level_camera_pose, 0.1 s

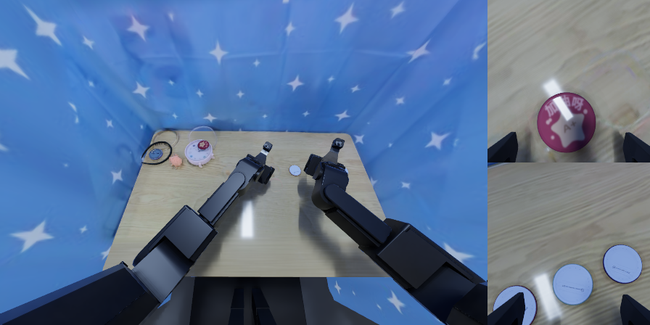R 290 506 285, 29 71 65, 91 0 -41, 62. L 74 567 299, 33 82 47, 82 0 -57, 70. Base. Camera 613, 1 87 50, 100 -1 0
R572627321529571565591500459062 L518642325533582547582500443070 B500500500

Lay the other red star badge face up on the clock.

R572627321529571564591500459063
